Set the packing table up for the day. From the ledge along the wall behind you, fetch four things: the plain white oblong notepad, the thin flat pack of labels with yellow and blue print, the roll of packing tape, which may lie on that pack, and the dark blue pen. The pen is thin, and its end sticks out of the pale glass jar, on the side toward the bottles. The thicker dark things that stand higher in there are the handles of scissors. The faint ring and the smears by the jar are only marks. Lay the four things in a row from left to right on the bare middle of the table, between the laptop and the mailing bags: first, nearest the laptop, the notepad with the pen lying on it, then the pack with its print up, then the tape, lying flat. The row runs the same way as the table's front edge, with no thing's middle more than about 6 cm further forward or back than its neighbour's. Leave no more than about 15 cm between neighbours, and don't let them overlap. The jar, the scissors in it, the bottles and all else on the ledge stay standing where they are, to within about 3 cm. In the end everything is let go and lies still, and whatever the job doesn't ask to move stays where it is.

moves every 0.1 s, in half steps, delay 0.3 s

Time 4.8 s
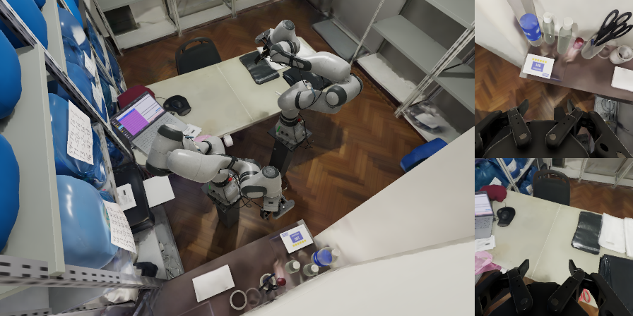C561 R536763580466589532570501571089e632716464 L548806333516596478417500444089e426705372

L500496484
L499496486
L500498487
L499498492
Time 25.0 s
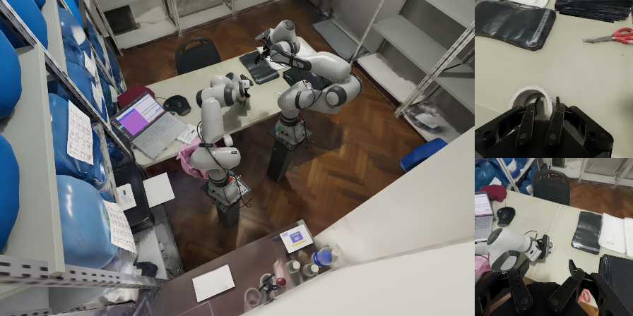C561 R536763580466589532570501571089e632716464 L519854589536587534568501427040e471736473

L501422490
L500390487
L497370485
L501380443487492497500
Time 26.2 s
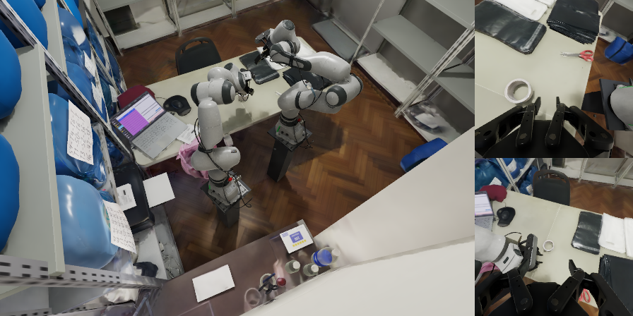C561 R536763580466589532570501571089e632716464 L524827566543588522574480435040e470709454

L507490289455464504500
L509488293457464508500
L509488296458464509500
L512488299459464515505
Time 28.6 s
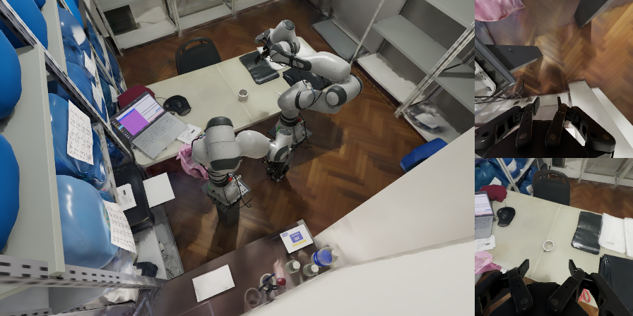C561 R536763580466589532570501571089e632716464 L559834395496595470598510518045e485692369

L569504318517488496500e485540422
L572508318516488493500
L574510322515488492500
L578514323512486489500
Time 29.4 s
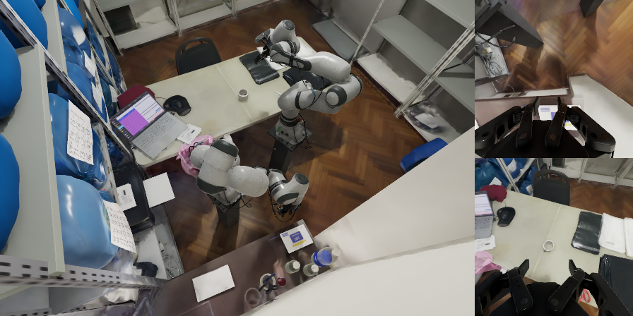C561 R536763580466589532570501571089e632716464 L571840341495598480596510527045e481702350

L599528341506488487500
L592524366505490488500
L583518382502492491500
L568508406501494493500
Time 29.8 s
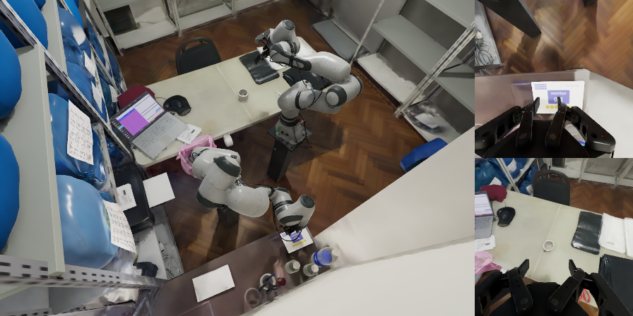C561 R536763580466589532570501571089e632716464 L579844319500598482595506532045e481711339

L556498424498494493500e513552469
L543490442498496493500
L533484454498496496500
L526480462
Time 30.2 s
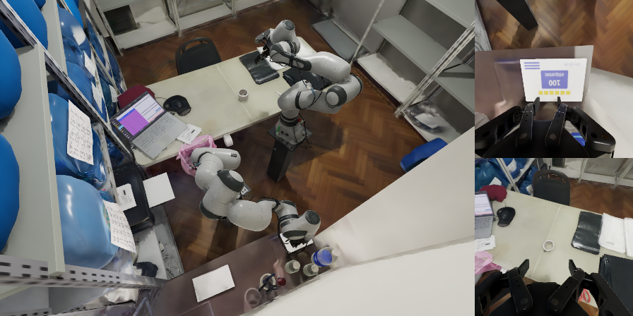C561 R536763580466589532570501571089e632716464 L587850304504599484594502535045e484722330

L525476464
L525474467
L524472468
L520476473
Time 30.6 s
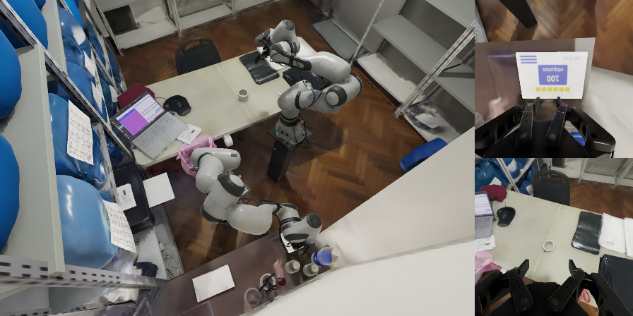C561 R536763580466589532570501571089e632716464 L589852302504599484593502536045e485726328

L513484485
L507494495
hold
L499502507
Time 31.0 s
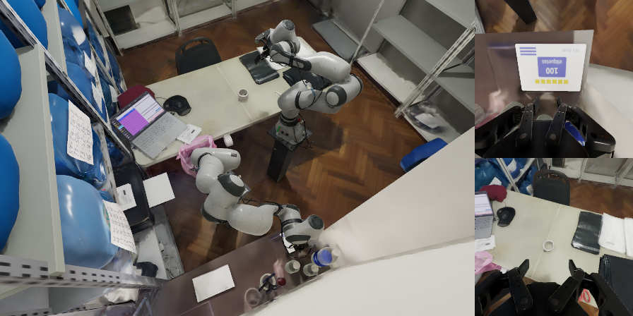C561 R536763580466589532570501571089e632716464 L591849298506598483593501537045e485726328

L498502506
L497500503
hold
hold
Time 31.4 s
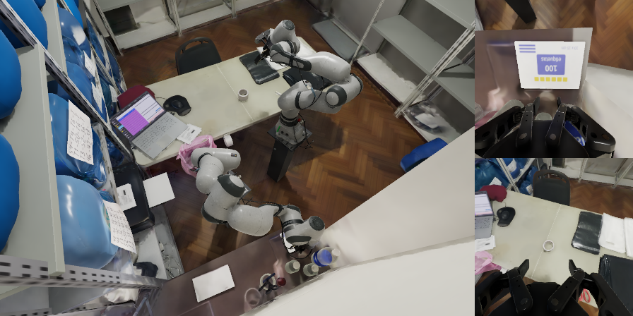C561 R536763580466589532570501571089e632716464 L592848297506598483593501537045e485727328

hold
L504504493
L509510486
L510524485
L510538488
L506548492
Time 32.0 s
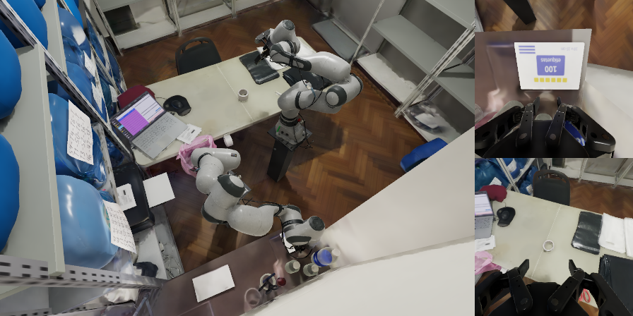C561 R536763580466589532570501571089e632716464 L592848298506598484593500537045e485727328

L505552494
L506546492
L509540489
L510528488495500493500
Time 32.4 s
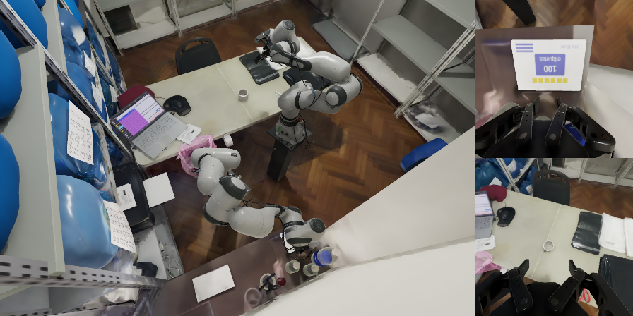C561 R536763580466589532570501571089e632716464 L593851297505599485593501536045e487729327

L512516489495500493500
L512508489495502493500
L509506489494502495500
L507506498497502495500
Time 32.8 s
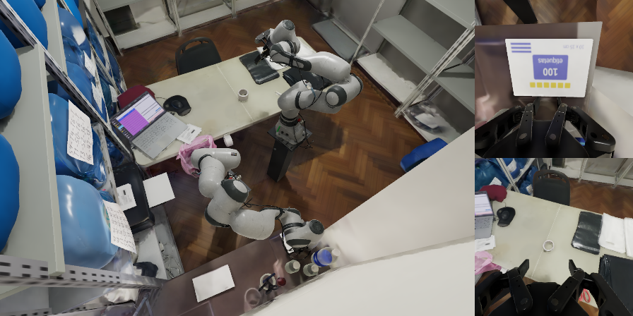C561 R536763580466589532570501571089e632716464 L592857297504599486593502537045e488732326

L503506505498502496500
L497506519501502498500
L493508530506500500500
L488508542510500501500
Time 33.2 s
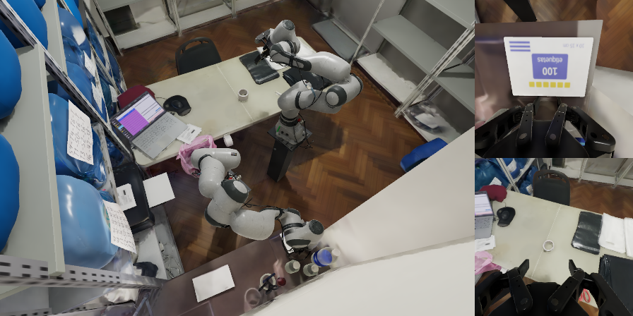C561 R536763580466589532570501571089e632716464 L593857297504599485593501537045e488732325

L483508551513500503500
L478508554519500505500
L474508556520498507500
L470508558522498508500
L470506558519496508500
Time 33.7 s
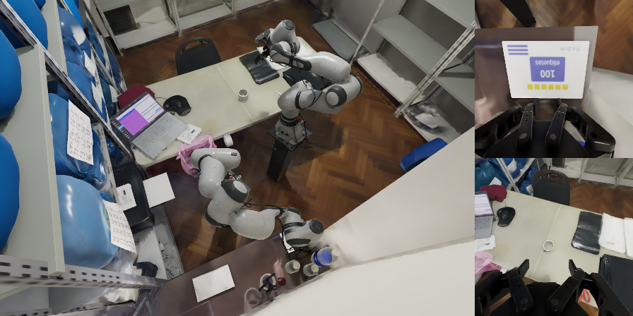C561 R536763580466589532570501571089e632716464 L593858300504599488593500537045e488732325

L468504560516496506500
L468502560512496505500
L468502557509498502500
L468502551507498504500
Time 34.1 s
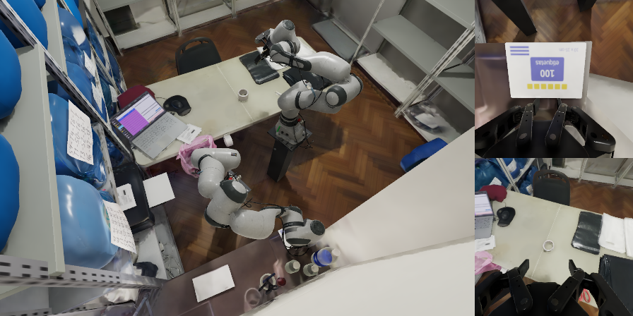C561 R536763580466589532570501571089e632716464 L591858304502600494593501537045e488733325

L471502541
L474502531
L475502523
L476502522
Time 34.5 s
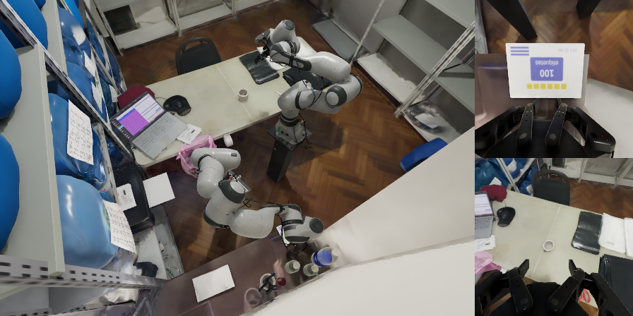C561 R536763580466589532570501571089e632716464 L590858310501600498592500539045e486732325

L476502522
L475502521
L477502518
L481502513
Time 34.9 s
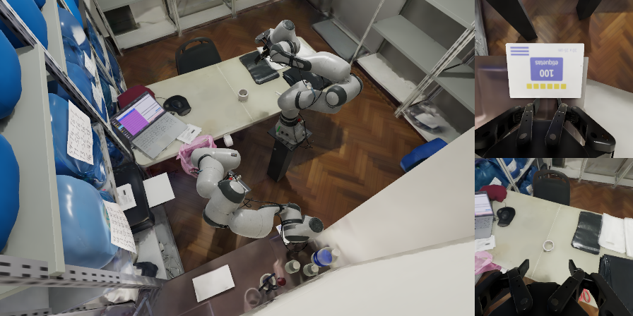C561 R536763580466589532570501571089e632716464 L590858311501600498592500540045e486732325

L486502507
L490502502
L494500500
L496500499
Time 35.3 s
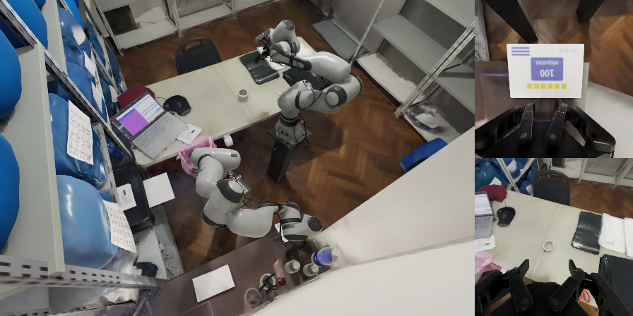C561 R536763580466589532570501571089e632716464 L588858313500600500592500540045e485732325

L497502497
hold
hold
hold
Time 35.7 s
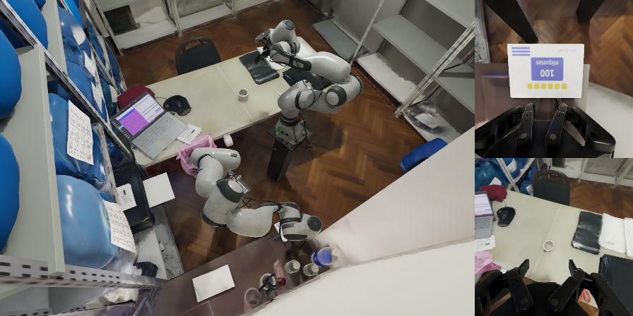C561 R536763580466589532570501571089e632716464 L587858314500600500592500539045e484731325

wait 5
L498490496
L500480494
L500452494498502499500
L505422494498504496500
L504416508493520484500
L499424520486534473500
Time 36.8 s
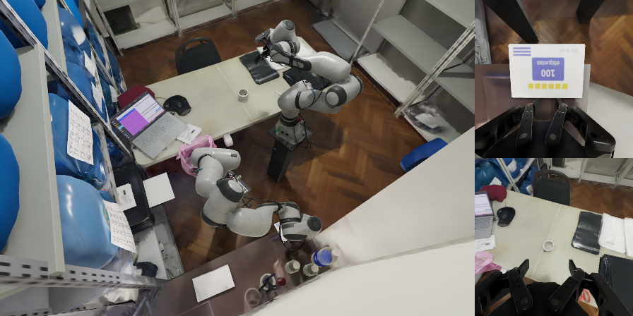C561 R536763580466589532570501571089e632716464 L586858314499600500592501538045e484730326

L492444538482548462500
L486460545479556456500
L483468551477560452500
L484470547479554456500
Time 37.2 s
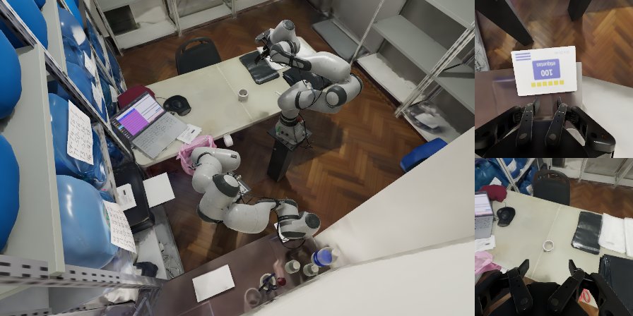C561 R536763580466589532570501571089e632716464 L586850315505600498596495526045e480724329

L489470538483542465500
L495468535484540466505
L504468524488532471505e508460540
L507470526486534470500
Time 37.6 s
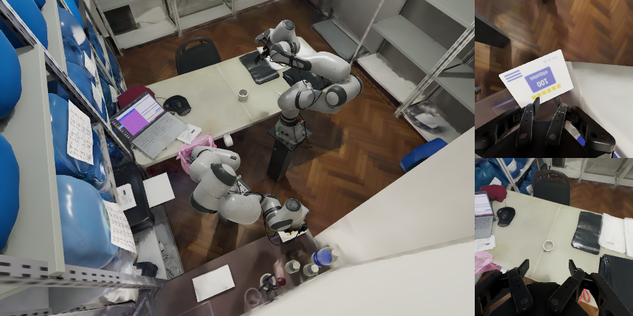C561 R536763580466589532570501571089e632716464 L582848321522596484597477498045e476714336

L511472525489528473500
L510470535485536464500
L506468536482546459500
L501468543479556454500
